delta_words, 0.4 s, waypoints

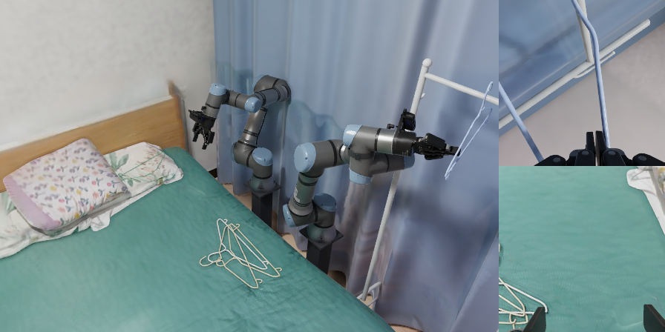R -256 1185 1830, -35 90 -27, -60 1 80, 88. L 593 686 1030, 87 -13 -48, -36 -82 -44, 5. Camera 1598, 0 58 81, 100 0 0

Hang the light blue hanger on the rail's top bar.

L right 21 down 7 away 27 tipaway 0 close 5
